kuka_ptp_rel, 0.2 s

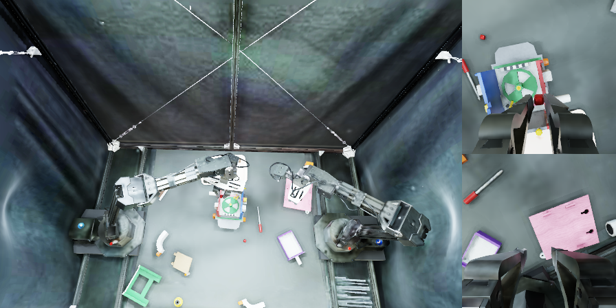R joints -37 -19 33 0 75 -6, 146 -271 171, 0 -1 -100, 86 -50 0, 29. L joints 20 25 -30 -7 100 -57, 117 36 211, -15 7 -99, 27 96 3, 11. Camera -212 12 1254, 44 -1 -90, 2 -100 2

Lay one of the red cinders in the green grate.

L: PTP_REL {A1 -0.82, A2 2.34, A3 -3.16, A4 0.08, A5 1.60, A6 8.24}
L: GRIP(0.0)
